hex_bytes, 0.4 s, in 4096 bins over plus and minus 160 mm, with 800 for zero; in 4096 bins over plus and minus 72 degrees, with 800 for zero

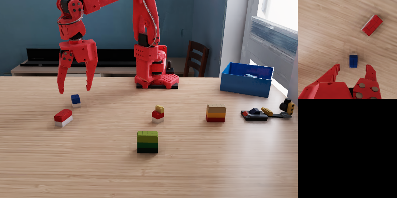R -139 202 533, 5 100 3, -94 5 -33, 44. Camera 245, 0 40 92, 100 0 0

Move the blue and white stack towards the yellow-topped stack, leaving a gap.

7F97EA8017F280580E9D1
